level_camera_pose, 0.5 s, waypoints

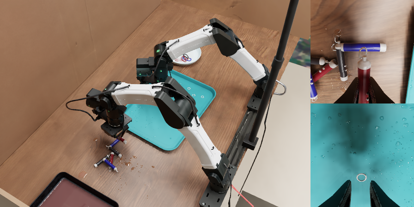R 24 1090 985, 1 100 -1, 43 0 90, 23. L -140 1055 748, 2 100 -1, 67 -1 74, 12. Camera 1120, 0 76 66, 100 0 0
R506772496501600499543500590023 L465764437502600499567499574012

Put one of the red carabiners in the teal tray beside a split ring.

R507752503494600501542502591034 L471757451496600503590503544005
